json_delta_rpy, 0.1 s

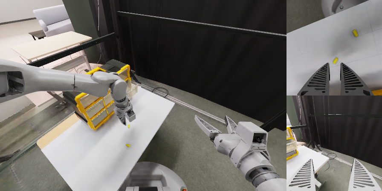R 345 -274 282, 93 -3 -36, -3 -100 0, 119. L 467 122 68, 9 -5 -99, -60 79 -9, 34. Base. Camera 56 25 707, 71 0 -70, 0 -100 0

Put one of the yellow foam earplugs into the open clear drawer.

{"left": {"position": {"x": 1.4, "y": 0.2, "z": -3.1}, "rotation": {"roll": 0.6, "pitch": 0.1, "yaw": -3.8}, "grip": 0.30}}
